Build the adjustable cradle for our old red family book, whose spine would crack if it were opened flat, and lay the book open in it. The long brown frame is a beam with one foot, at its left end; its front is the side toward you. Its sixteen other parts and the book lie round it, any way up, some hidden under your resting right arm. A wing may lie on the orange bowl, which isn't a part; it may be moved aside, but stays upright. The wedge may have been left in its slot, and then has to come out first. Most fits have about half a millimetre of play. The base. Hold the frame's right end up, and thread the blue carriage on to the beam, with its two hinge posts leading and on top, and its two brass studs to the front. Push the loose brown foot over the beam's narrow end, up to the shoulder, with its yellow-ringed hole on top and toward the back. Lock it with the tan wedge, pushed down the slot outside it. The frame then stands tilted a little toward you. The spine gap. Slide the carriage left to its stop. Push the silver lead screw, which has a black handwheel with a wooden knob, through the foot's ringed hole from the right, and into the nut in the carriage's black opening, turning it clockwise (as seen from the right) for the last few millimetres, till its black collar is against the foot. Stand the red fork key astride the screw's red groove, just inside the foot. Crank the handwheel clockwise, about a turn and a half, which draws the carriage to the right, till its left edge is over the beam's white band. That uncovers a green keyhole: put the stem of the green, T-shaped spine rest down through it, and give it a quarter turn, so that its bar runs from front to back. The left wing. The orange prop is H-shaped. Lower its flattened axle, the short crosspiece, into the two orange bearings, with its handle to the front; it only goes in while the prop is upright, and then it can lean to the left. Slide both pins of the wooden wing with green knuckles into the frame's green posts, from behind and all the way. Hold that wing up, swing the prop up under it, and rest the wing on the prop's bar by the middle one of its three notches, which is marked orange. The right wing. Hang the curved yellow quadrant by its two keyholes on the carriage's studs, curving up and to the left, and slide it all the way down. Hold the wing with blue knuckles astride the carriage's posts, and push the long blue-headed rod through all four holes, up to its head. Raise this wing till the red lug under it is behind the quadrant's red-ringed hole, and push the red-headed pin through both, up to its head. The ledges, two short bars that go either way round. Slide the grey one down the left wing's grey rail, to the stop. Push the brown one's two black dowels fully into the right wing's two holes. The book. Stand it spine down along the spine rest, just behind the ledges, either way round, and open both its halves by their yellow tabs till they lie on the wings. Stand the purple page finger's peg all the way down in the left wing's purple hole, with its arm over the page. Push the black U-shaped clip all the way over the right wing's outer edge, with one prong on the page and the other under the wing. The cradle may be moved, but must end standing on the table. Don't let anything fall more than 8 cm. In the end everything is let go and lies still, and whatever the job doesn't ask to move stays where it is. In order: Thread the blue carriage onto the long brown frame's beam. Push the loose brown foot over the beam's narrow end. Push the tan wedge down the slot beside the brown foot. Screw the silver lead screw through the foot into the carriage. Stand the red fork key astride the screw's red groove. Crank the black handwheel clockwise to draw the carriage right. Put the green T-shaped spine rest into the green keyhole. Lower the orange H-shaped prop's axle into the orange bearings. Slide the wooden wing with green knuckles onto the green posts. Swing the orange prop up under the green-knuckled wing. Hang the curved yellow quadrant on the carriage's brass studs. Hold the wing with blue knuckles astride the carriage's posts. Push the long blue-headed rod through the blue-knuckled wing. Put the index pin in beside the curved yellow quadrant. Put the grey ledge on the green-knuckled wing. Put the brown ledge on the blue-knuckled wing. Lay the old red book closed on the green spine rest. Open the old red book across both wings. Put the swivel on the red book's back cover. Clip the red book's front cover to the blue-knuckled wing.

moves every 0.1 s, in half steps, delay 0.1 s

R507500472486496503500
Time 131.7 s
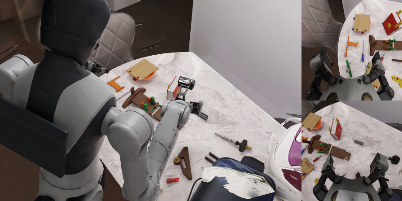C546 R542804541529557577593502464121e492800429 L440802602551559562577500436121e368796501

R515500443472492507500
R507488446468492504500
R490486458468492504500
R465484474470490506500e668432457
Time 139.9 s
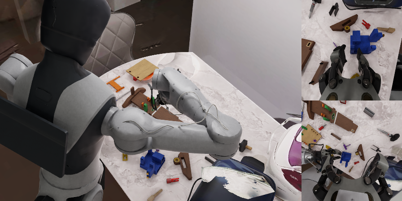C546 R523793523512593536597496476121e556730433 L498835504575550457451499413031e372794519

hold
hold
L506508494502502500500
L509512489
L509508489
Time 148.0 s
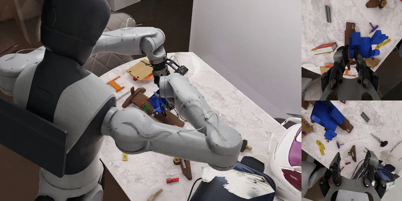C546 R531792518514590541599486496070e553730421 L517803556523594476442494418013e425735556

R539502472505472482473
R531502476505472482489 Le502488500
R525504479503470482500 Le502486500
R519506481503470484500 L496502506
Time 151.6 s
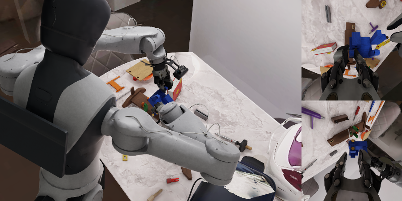C546 R509806529481569570440435547036e551736415 L517802556523594476442494418013e425732556

R496510506
R498512508
R498512508
R500512508
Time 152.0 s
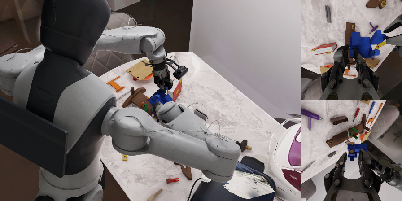C546 R508807531480569570439435546036e552737418 L517802556523594476442494418013e425732556

R500514508
R500514508e500514508
R500508504e500512502
R500506500
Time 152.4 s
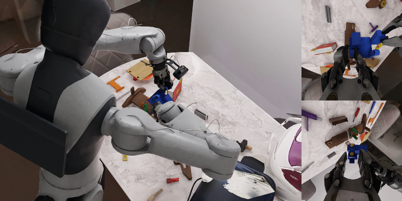C546 R507809532480569570439435546036e553738420 L517802556523594476442494418013e425732556

R502504500
R504502500
R504502500
R504502500
R504502500
R504502500
R504502500
R504502500
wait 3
R502508508
R501516516500502498500
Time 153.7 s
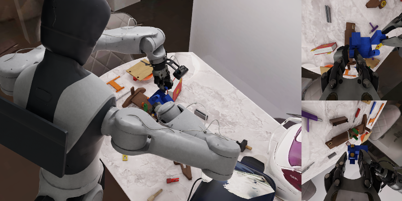C546 R508810532480569570439436547036e553739421 L517802556523594476442494418013e425732556

R497514514
R492512508
R494512508
R494512508
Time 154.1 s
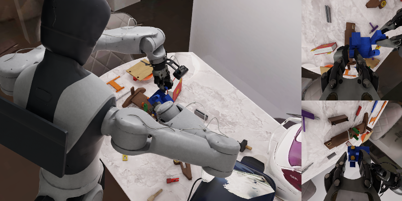C546 R508812535482569570439436547036e553740424 L517802556523594476442494418013e425732556

R494512508
R494512508
R494512508
R494508504
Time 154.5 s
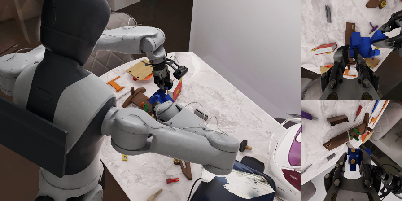C546 R507814537482569570439436547036e554742427 L517802556523594476442494418013e425732556

R496504502
hold
hold
hold
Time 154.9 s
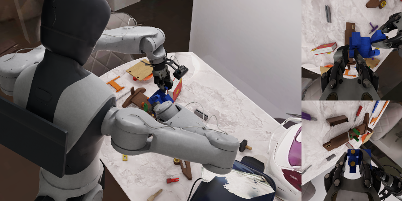C546 R507814538482569570439436547036e554742428 L517802556523594476442494418013e425732556

hold
R498500498500500500464
R498500498500500500464
R498500498500500500478
R498500498500500500481
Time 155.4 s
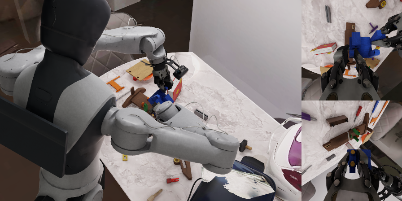C546 R507814538482569570439436547020e554742428 L517802556524594476442494418013e425732556

R498500498500500500481
R498500498500500500481
R498500498
R498500498
R498500498
R498500498
R500500498 L500500500500500500518
R500500500 L500500500500500500518
R500500500 L500500500500500500514
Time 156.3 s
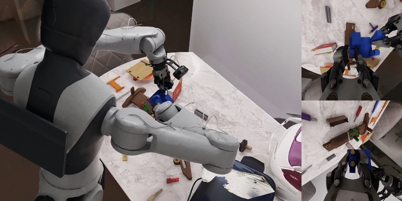C546 R507815538482569570439436547020e554742428 L517802556523594476442494419021e425732556

hold
hold
hold
R514512491491508490490 L494474506
R527524481481518483490 L489448513
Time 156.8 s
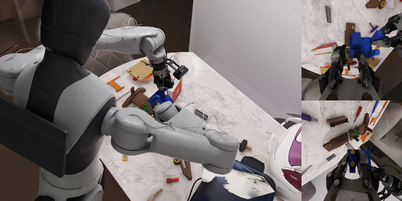C546 R508815537484570569439438549020e554742428 L517802556523594476442493419029e425732556

R531532474481516479490 L493452514486492493500
R535538474485510475490 L496470508473486487500
R521528481491506484490 L494490508480490491500
R523528479489506485490 L496500500480490491500
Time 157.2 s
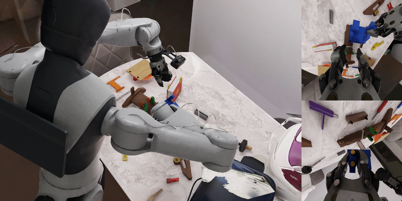C546 R515822531502580560436455562020e554744431 L515794559529590468447488416029e420731560

R545534472487508475490 L498502496473488489500
R531526478491504482490 L494504502480490493500
R535524476491502482490 L498502502480488491500
R553526471487504473490 L500500500473484489500
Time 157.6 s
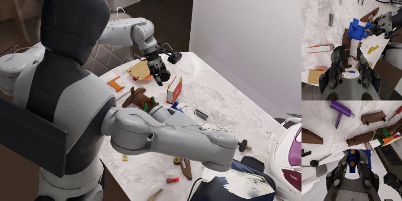C546 R522828526516583554433469568020e554745432 L515794559538582458452478415029e416734562

R541520478491504480490e503494514 L496504502482488493500
R539518480493502480490e503490514 L496504502482488493500
R557518477490500470490 L498502498475484489500
R545514482493500478490 L496506502480486493500
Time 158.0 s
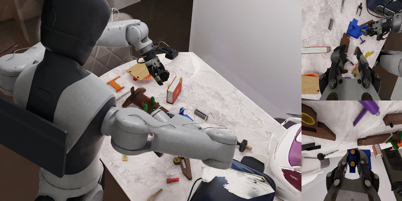C546 R531833520531583547431486571020e554744434 L515793560548573450459468414029e411738564

R545516484493500480490 L496506500480488493500
R561520481493500472490 L498502500476484491500
R551516485493500476490 L494506504480486495500e476536499
R524504497497498488490e504480532 L496506500478484493500e474540497
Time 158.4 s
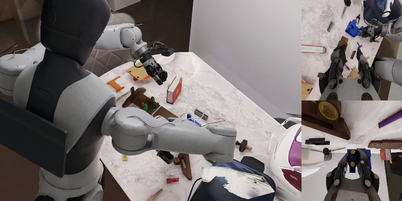C546 R541837515544580541430501572020e555742438 L514794561557562446467457416029e405744565

R508496506 L498504500472478491500
R506494508 L492510504470476492500
R504494508 L494508502472476491500
R502496506e501480526 L494510502472476493500
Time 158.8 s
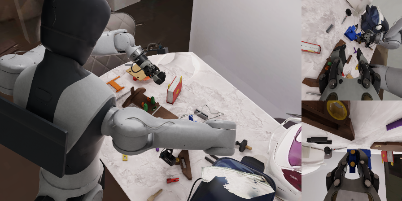C546 R542837514546579541430504571020e555739442 L514795562569548445477443421029e399751565

R502496506e502474532 L494508502470476494500
R505492510 L494510502472474495500
R505492510 L494512502472472495500
R504496506 L492510502472474497500
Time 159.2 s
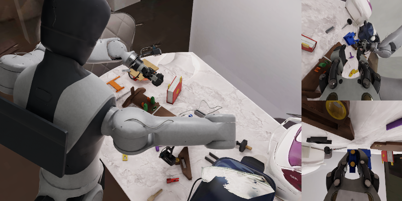C546 R542837514546579541430504571020e555736445 L513796564581534452489429431029e391758564

R504496504e500476530 L492512502472474499500
R502496504e498470538 L494510504474472497500e461540478
R505492510 L494512502474472499500e463542476
R503494510 L492512502472472501500
